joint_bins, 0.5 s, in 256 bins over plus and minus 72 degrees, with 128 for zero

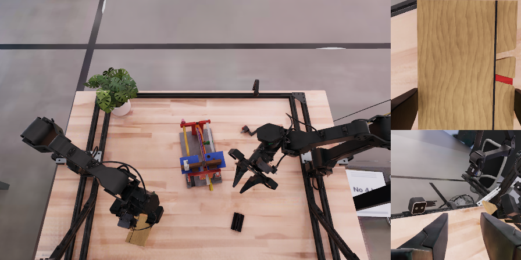R joints -2 73 33 24 -52 -35, -121 -117 233, -76 62 -17, 53 76 38, 25. L joints -28 89 50 -32 20 72, -211 209 83, -46 -11 -88, 20 95 -22, 72. Camera -303 8 1029, 43 1 -90, 1 -100 -1

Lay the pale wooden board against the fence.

128 128 128 127 128 128 76 145 144 150 151 143 146 97
